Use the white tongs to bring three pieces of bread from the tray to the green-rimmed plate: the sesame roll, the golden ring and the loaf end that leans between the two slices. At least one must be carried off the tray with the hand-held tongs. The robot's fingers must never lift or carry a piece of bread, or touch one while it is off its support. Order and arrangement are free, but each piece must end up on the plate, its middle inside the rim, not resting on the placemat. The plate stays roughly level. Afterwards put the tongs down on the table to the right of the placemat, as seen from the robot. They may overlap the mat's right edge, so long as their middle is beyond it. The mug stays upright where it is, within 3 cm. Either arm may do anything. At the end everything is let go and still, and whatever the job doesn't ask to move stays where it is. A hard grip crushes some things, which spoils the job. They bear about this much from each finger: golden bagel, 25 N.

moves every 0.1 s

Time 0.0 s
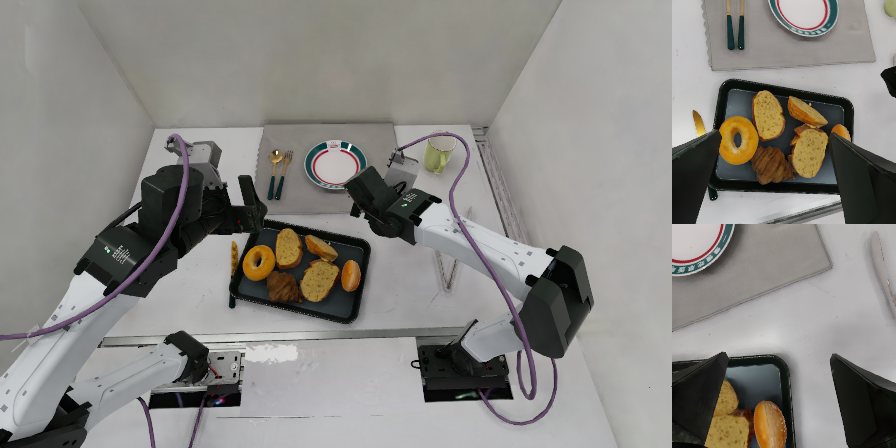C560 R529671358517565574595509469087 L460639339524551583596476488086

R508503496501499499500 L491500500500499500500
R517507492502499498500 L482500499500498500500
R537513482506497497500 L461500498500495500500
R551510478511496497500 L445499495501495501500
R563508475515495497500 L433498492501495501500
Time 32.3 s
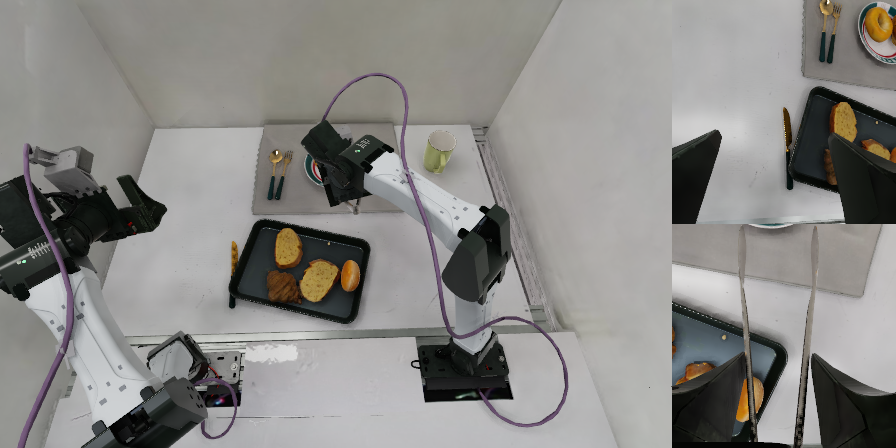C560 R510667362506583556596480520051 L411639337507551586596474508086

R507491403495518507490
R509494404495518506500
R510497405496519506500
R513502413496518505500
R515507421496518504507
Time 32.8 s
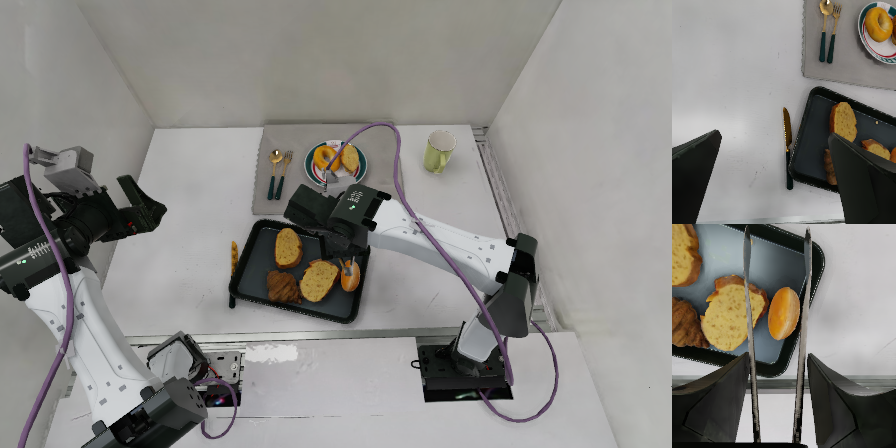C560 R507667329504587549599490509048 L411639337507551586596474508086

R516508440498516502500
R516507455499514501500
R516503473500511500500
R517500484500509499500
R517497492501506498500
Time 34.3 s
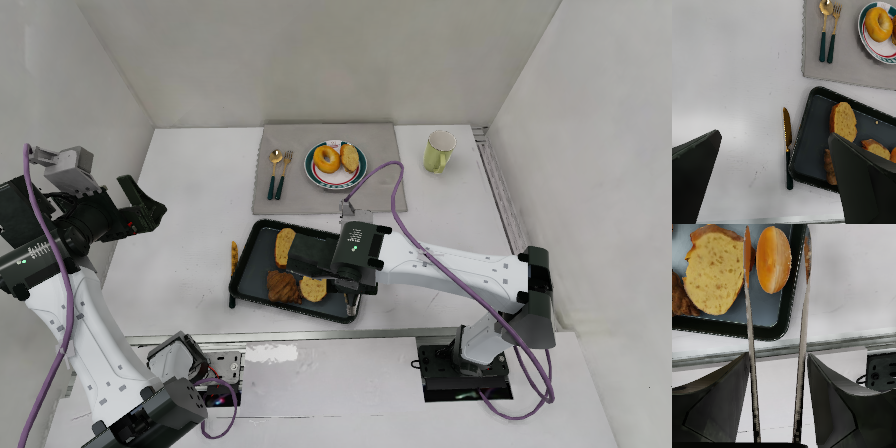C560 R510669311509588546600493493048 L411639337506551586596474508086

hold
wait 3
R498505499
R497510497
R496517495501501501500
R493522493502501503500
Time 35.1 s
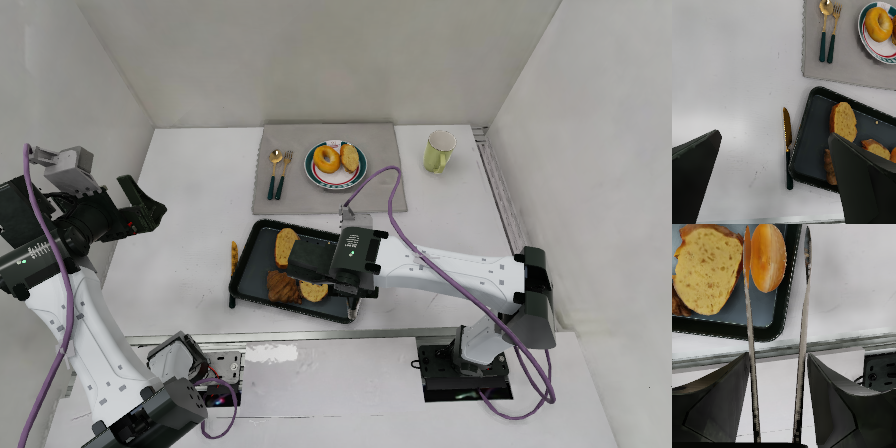C560 R511673310512588546599490494048 L411639337506551586596474508086

R490523493502501504500
R488521494503502505500
R488515497503502506500
R490513499502502505500
R492511501501502504500
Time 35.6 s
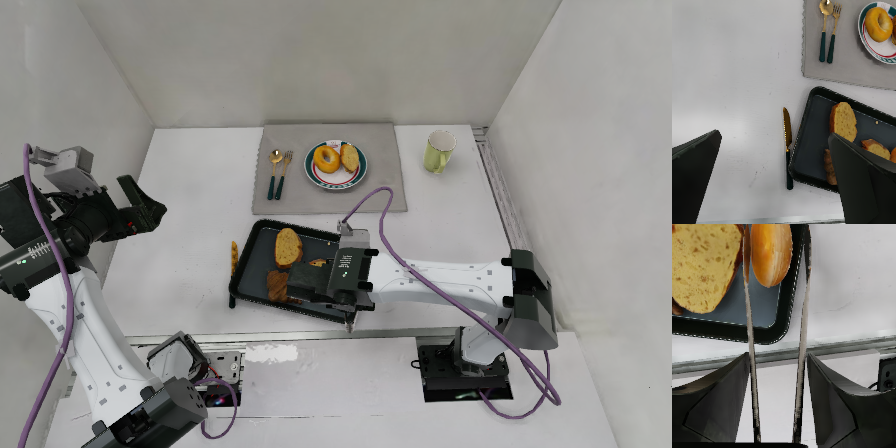C560 R510681307511587547599492493048 L411639337506551586596474508086

R492509502501501504500
R493508502501501503500
R494509502
R494506502
R494505502
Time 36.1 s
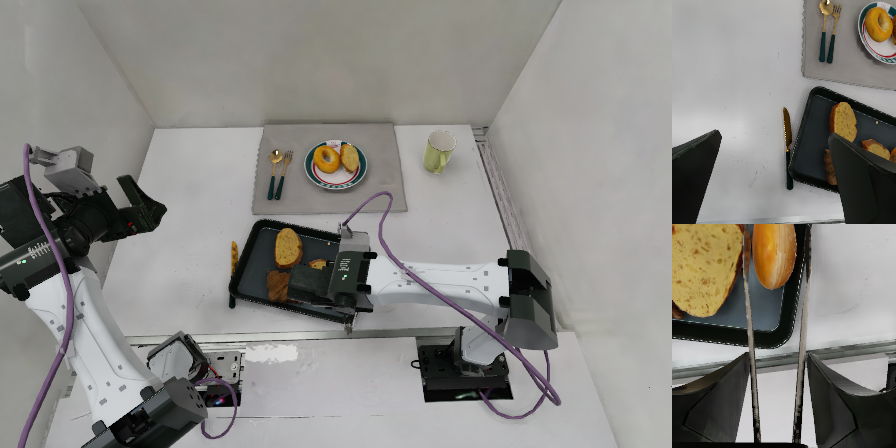C560 R510683307510587548599493492048 L411639337506551586596474508086

R495504501
R496503501
R496503501
R496503501
R496502501
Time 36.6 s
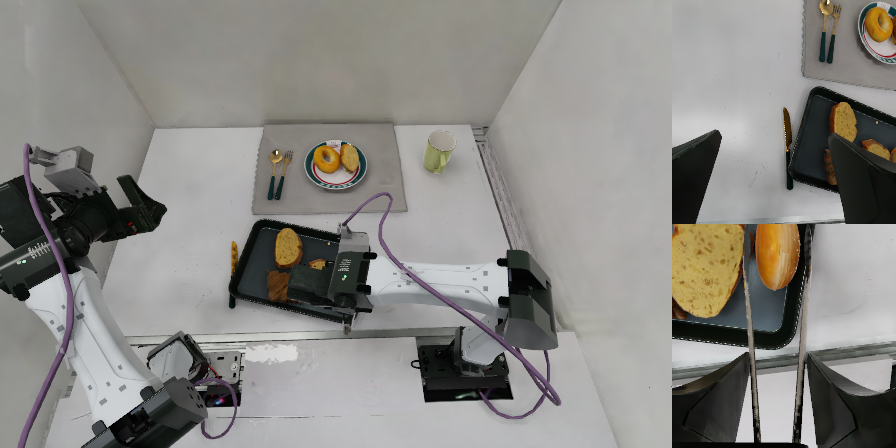C560 R509683307509587548600494492048 L411639337506551586596474508086

R498502500
R499502500
R499502500
R499502500
hold
hold
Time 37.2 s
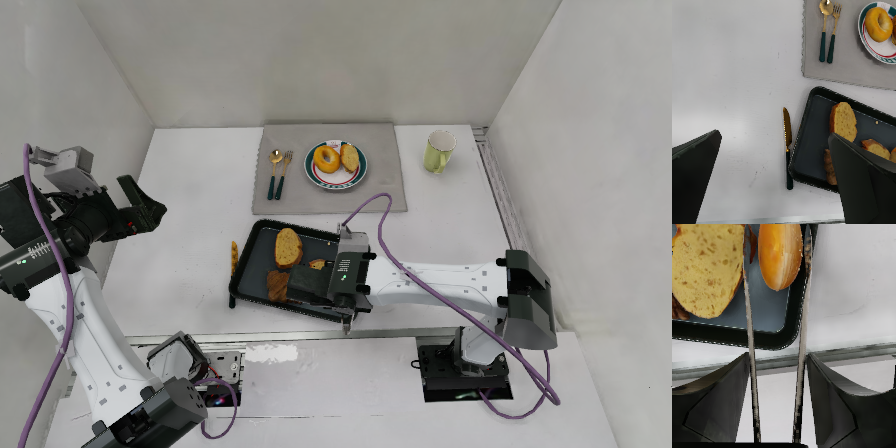C560 R509684308508587548600495492048 L411639337506551586596474508086

hold
hold
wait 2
R500500500500500500490
hold
R500501500500500500469
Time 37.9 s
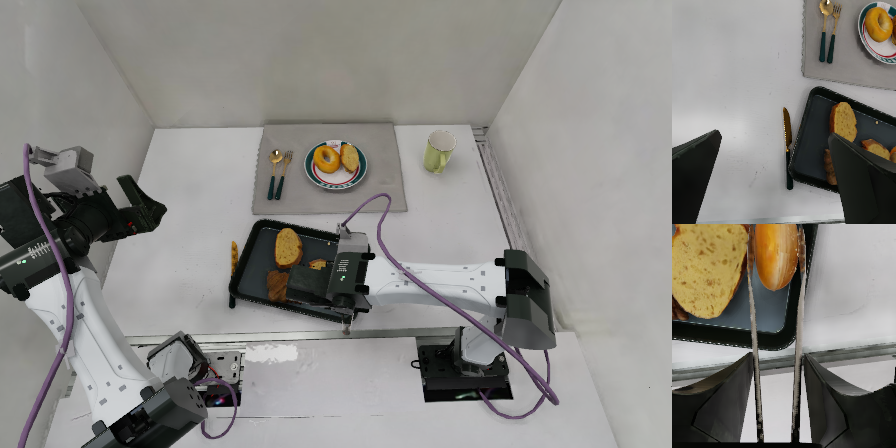C560 R509684308509587548600495492040 L411639337506551586596474508086

R500501500500500500474
R500501500500500500478
R500500500500500500479
R501501500500500500479
R501500500500500500479
R501493500
R501486500
R501471500
R500457500
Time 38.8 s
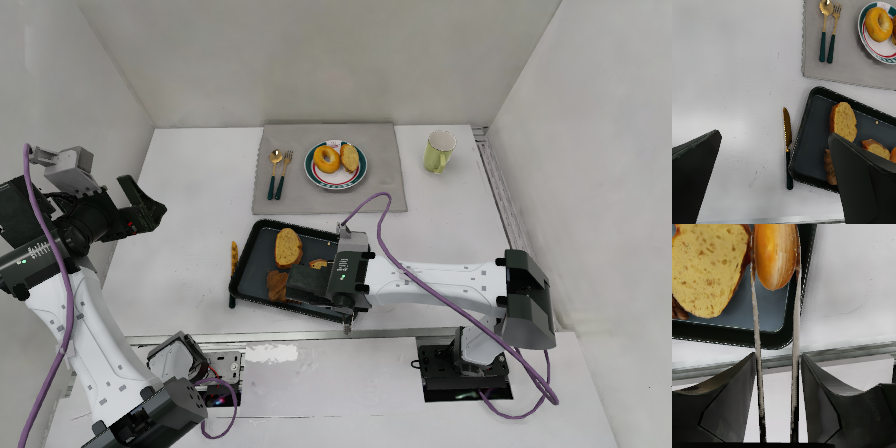C560 R508682308509587548600494492037 L411639337506551586596474508086

R500449504500498501490
R503450508500496500490
R512463524501489497490
R516472540502482496490
R519482562504473497490
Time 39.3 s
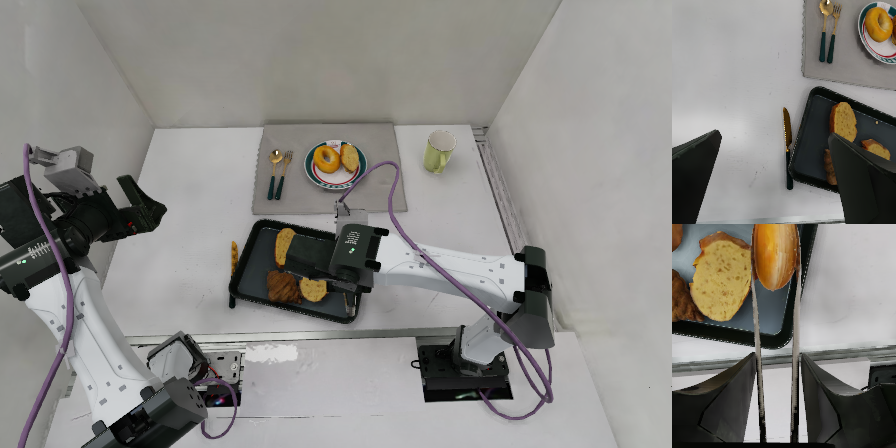C560 R510670316507587549600493499037 L411639337506551586596474508086

R516484574506464501490
R512488581507456503490
R505490586508450504490
R497489590509446506490
R493489593510444508490
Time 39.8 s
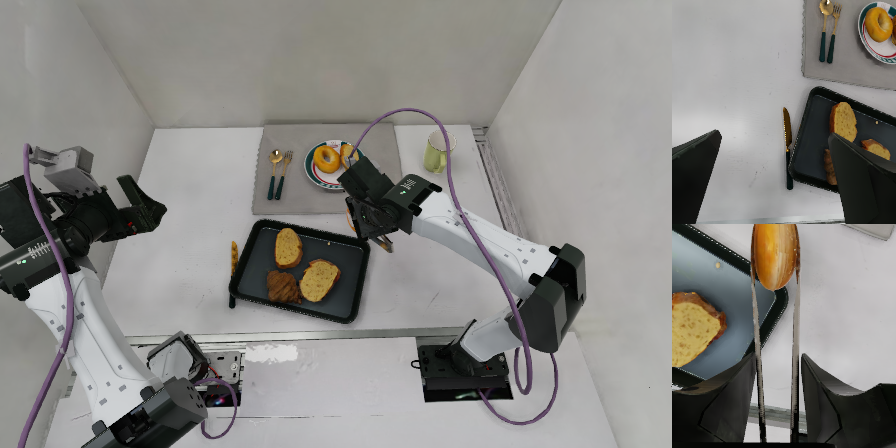C560 R523671346490586549593491535037 L411639337506551586596474508086

R490490594511443509490
R487489596512442510490
R485481596514442513490
R485474595515443516490
R485472584515448516490
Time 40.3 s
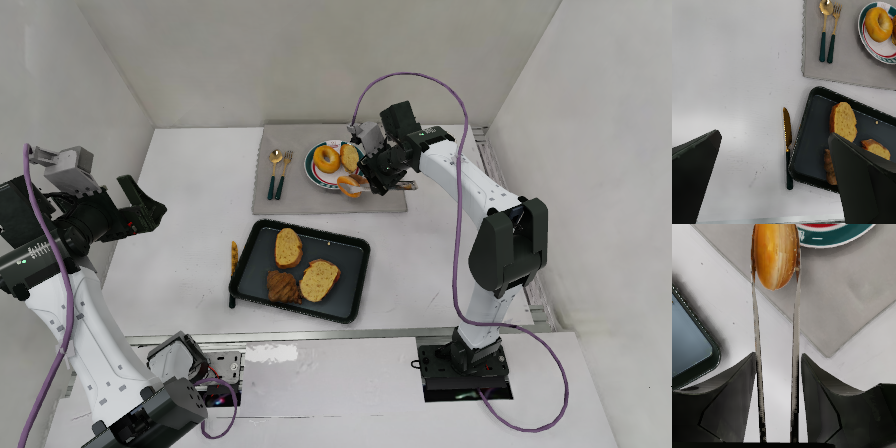C560 R530675383462584538564494577037 L411639337506551586596474508086

R487475569512453514490
R488482543509461512490
R488487525506468511490
R487497506504476510490
R486503500503482509490
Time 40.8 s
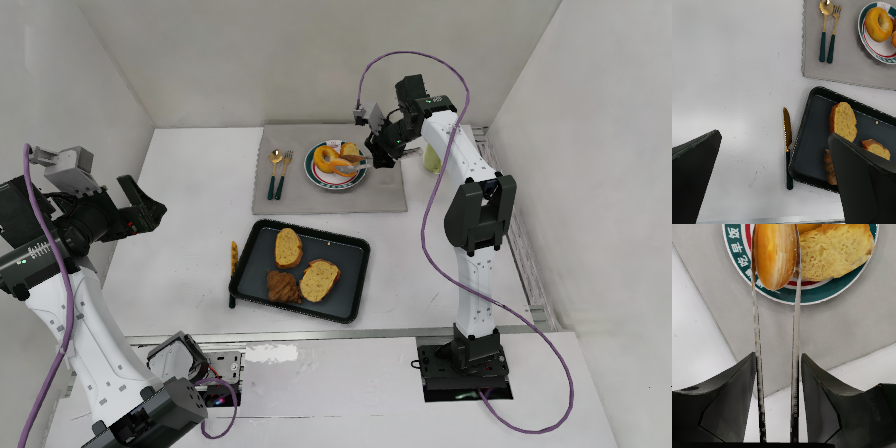C560 R532677401447580528537493593037 L411639337506551586596474508086

R487510497503488509490
R488517498503491509490
R488515501504493509490
R488504504506494509490
R491495501505495507490
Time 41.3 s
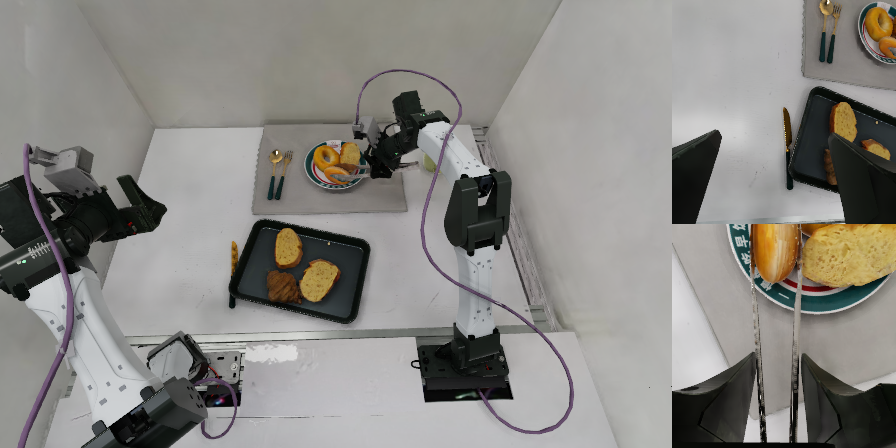C560 R530688401443579523531494595037 L411639337506551586596474508086

R493490500504495506490
R493486499504496506490
R493485498503496506490
R493485498503496506490
R494484498503496506490
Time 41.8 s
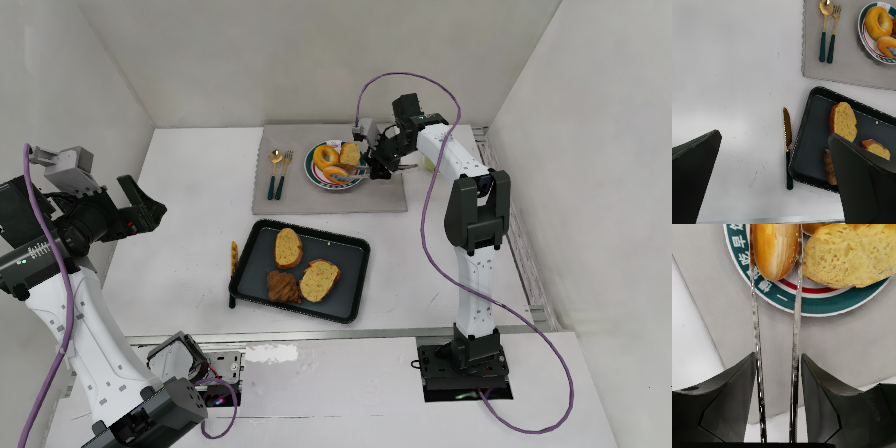C560 R530689401442578524530493595037 L411639337506551586596474508086

R494484498503496506490
R494484497502496505490
R494485498502497505490
R495486499502498503490
R497488501502499502490
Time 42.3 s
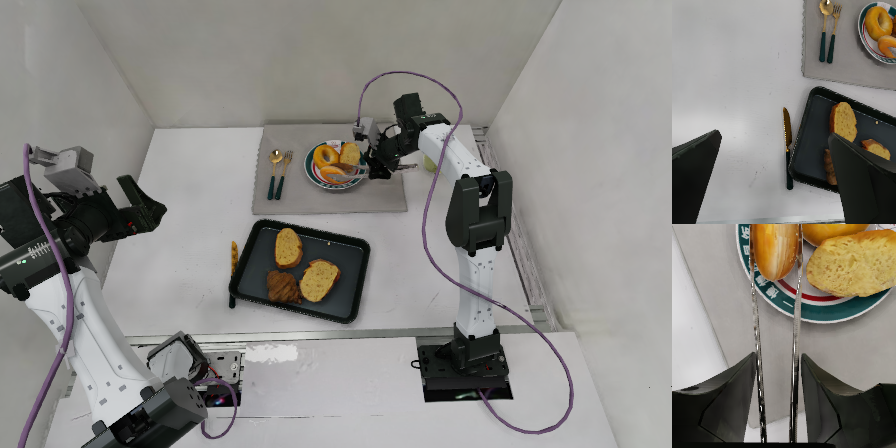C560 R529687400438576522527494596037 L411639337506551586596474508086

R498491502
R500495503
R500497503
R500497504
R500497503
R500497503
R500498503
R501498503
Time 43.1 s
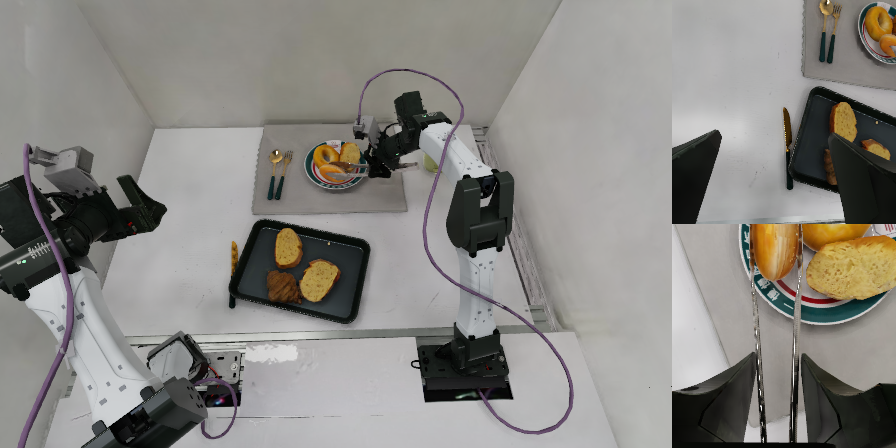C560 R529686400438575523527494596037 L411639337506551586596474508086

R501499503
hold
hold
hold
R501502500
R501502500
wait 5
R500504499
R500506498
R500508497
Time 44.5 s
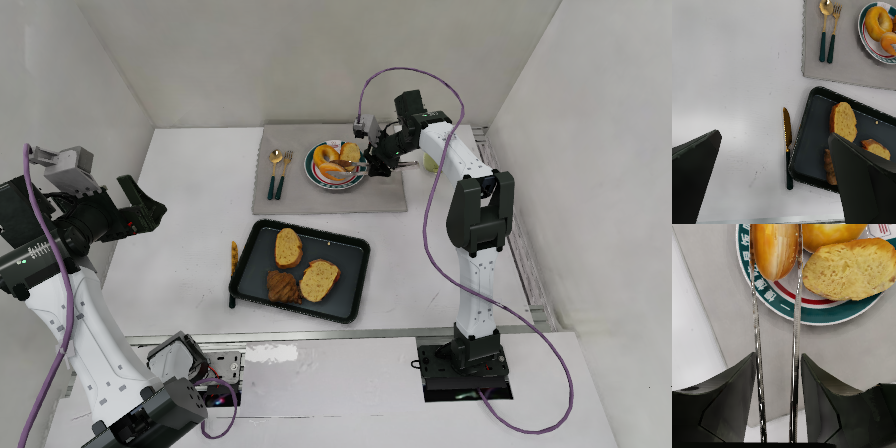C560 R529686401438575523527492596037 L411639337506551586596474508086

R499511496
R499510495
R499506497
R498503498501500500514
R498501498501500500506
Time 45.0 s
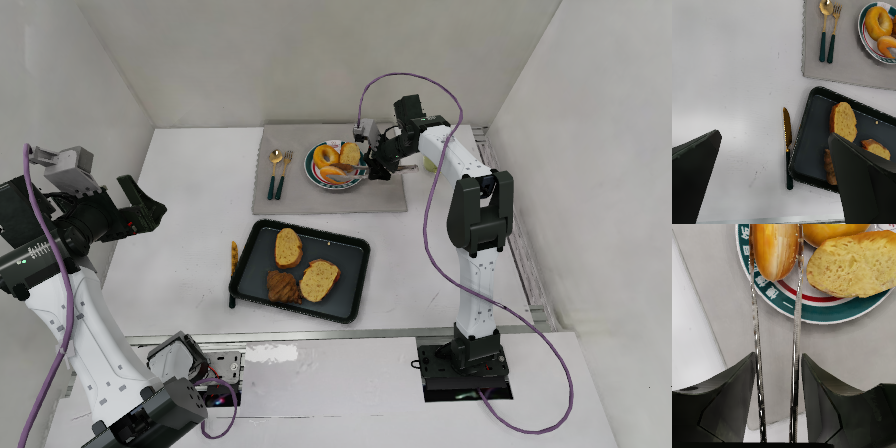C560 R529688400438575523527493596043 L411639337506551586596474508086

R498500497
R498500496500500500494
R498493496
R499485496
R499476496
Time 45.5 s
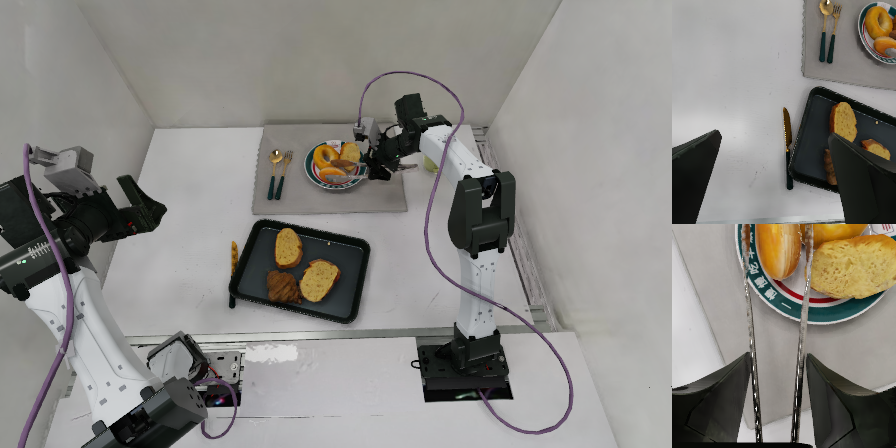C560 R529686400438575524527492596046 L411639337506551586596474508086

R500467497499501500506
R515470492500507504500
R531480484499513507500
R553498475500522512500
R567508478504529516500
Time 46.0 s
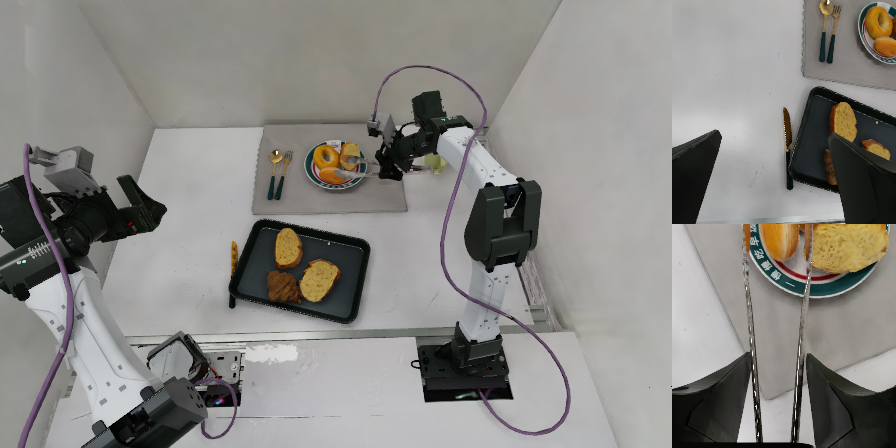C560 R539679393439572532540493591046 L411639337506551586596474508086

R573523484509533519500
R569531491513533520500
R562539496516530520500
R559543499518528518500
R543539505517521514500
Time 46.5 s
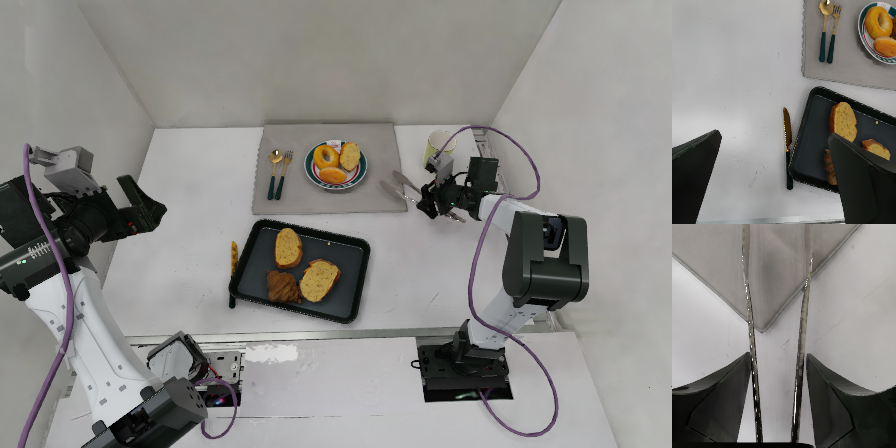C560 R567699380448559562576498565046 L411639337506551586596474508086

R529532510517515510500
R512523516515507507500
R502526513510502505500
R498523507505500504500
R498518504503499503500
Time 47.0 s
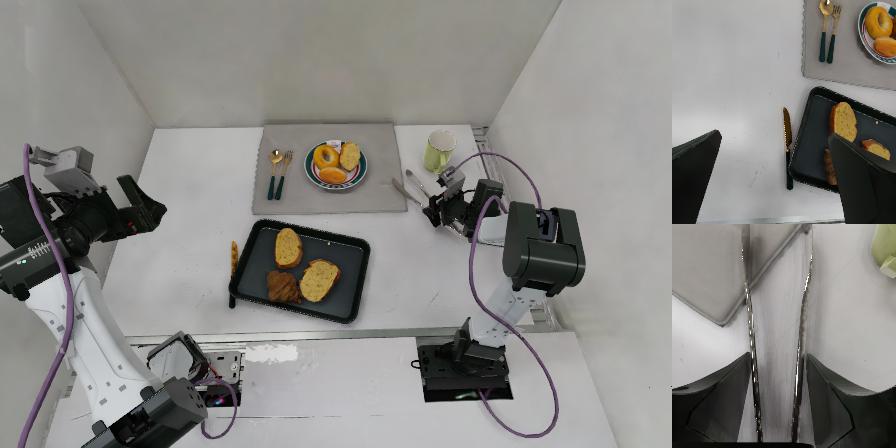C560 R572707383452547574582494557046 L411639337506551586596474508086

R498514501
R497515498
R497516496498499503500
R497517495497499503500
R497518494496499503500
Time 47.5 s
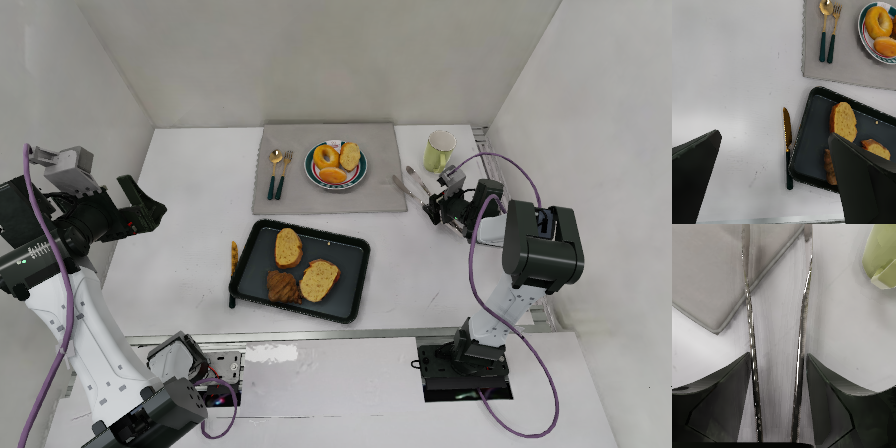C560 R572706385452544576582491557046 L411639337506551586596474508086

R497519493495499503500
R498517493495500502500
R499510495497500502500
R500505497
R501503499
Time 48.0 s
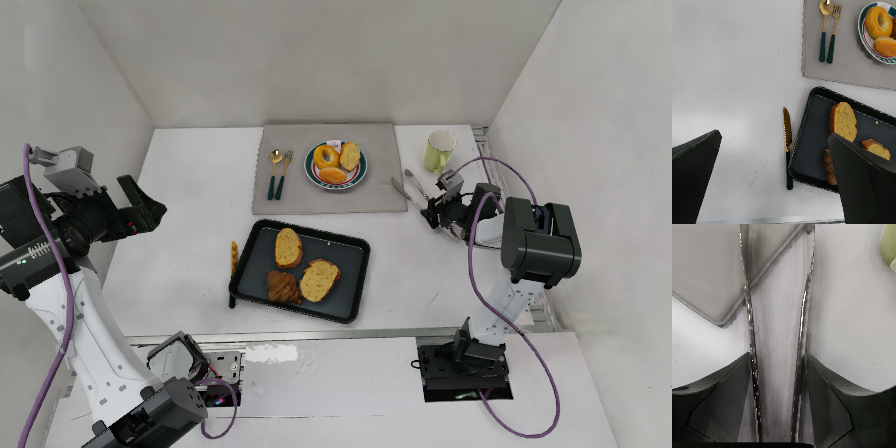C560 R571710384450545574582495557045 L411639337506551586596474508086

R501503499
R501502499
R501502499
R501502499
R501502499
R501502499
R500502499
hold
R500502499
R501502499
hold
R500502499499500499519
R500502499499500499519
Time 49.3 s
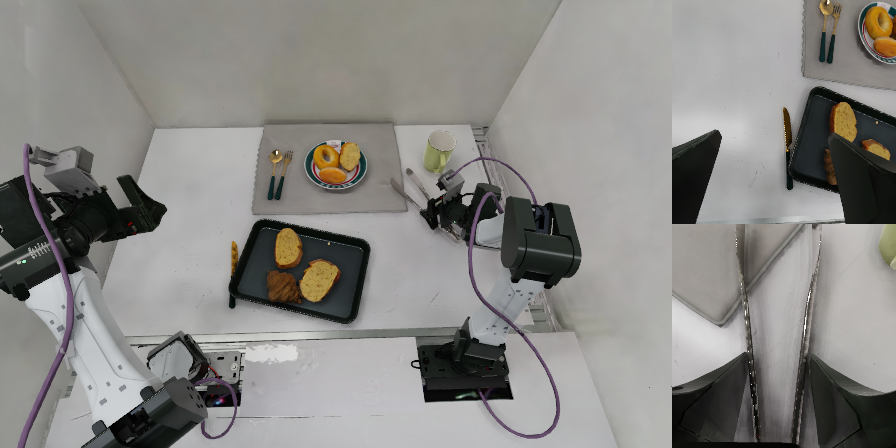C560 R572710384450545574582495557058 L411639337506551586596474508086

R500502499499500499536
R500502499499500499522
R500502500500500499515
hold
R500497502
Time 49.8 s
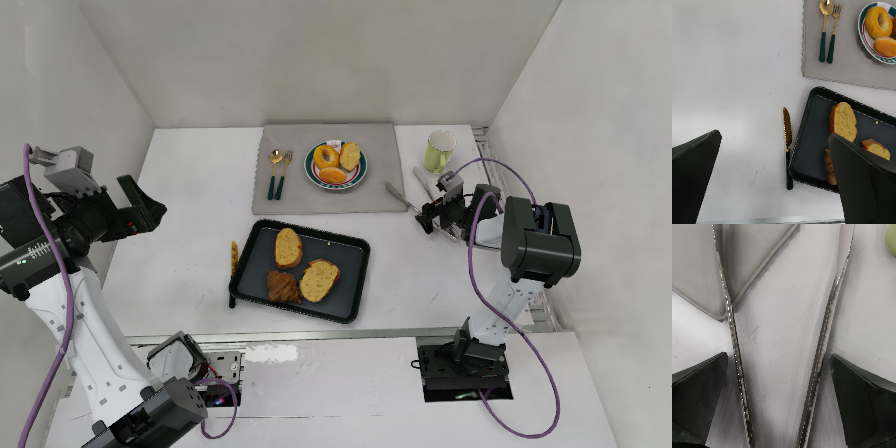C560 R572711383450546573582497557086 L411639337506551586596474508086

R500494502
R504481498499500498500
R507468493497500497500
R513453485495500495500
R518438483497500494500
R521436482497500494500
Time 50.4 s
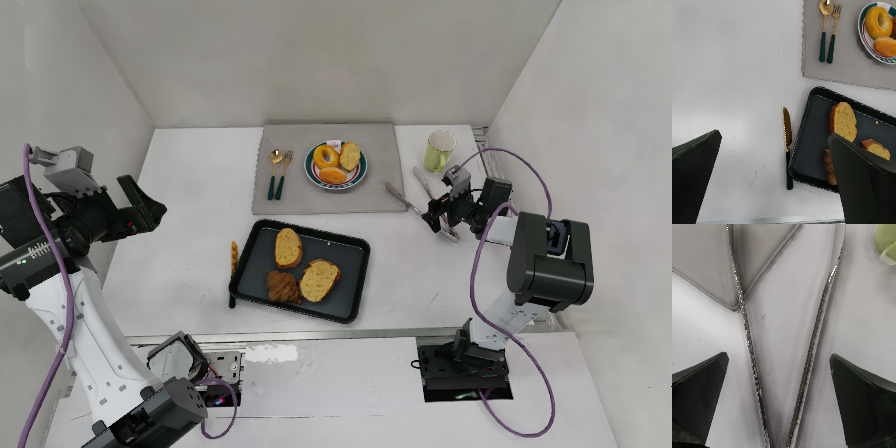C560 R575700378453552571582496557086 L411639337506551586596474508086

R519444477495500495500
R512464478494499497500
R506478481494499498500
R501487488496498499500
R500487495
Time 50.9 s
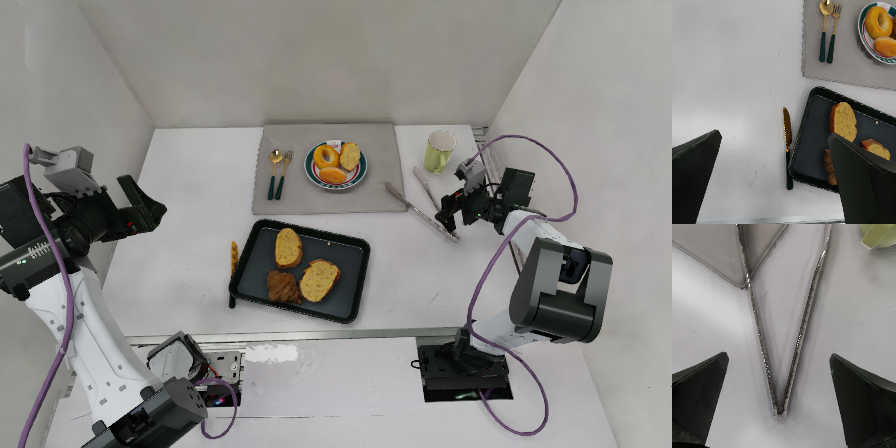C560 R579691371455559567582498557086 L411639337506551586596474508086

R501483502
R502481506505500499500
R502480507506500499500
R502479508506500499500
R502481507506500499500
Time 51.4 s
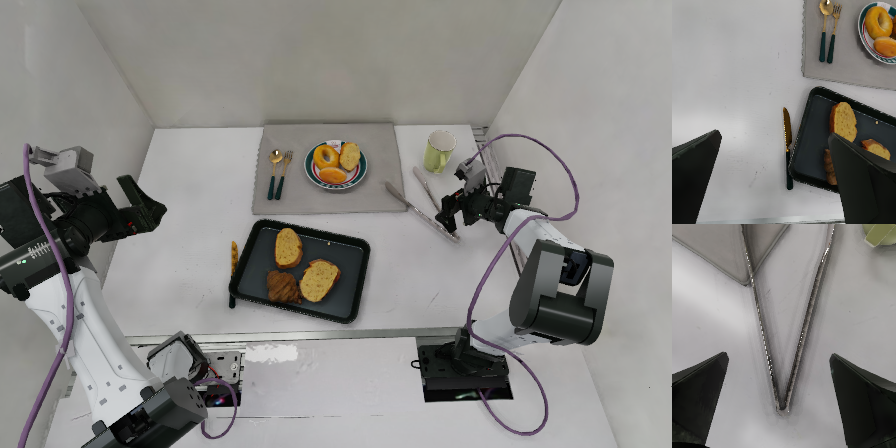C560 R579690371455560566582498558086 L411639337506551586596474508086

R502486506504500500500
R500494502
hold
R498502499
R498502499
R498502499
R498502499
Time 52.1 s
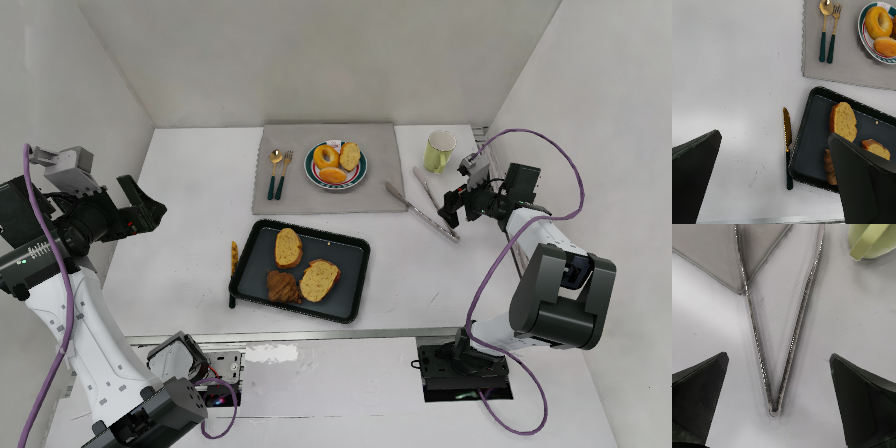C560 R580686372455557569582495557086 L411639337506551586596474508086

R498502499
R499502499
R499502500
R499502500
R500502500
R500502500
R500502500
R500502500
R500502500
R500502500
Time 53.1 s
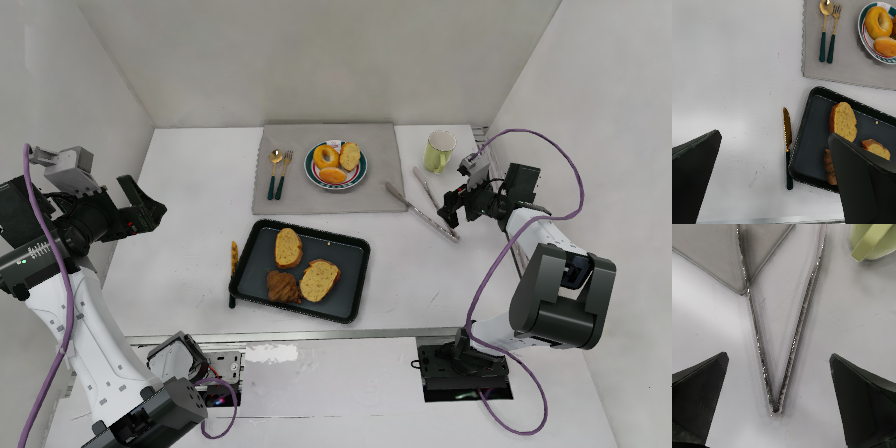C560 R579686372455557568581495558086 L411639337506551586596474508086

hold
hold
hold
hold
hold
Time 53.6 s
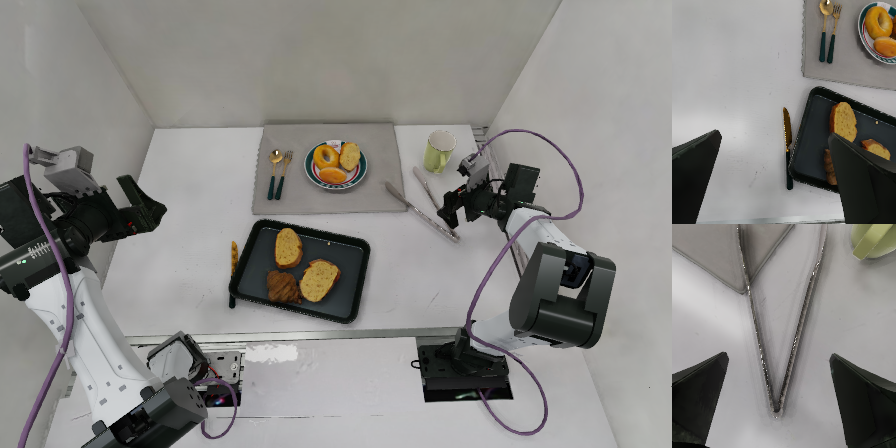C560 R579687372455558568582496558086 L411639337506551586596474508086

done
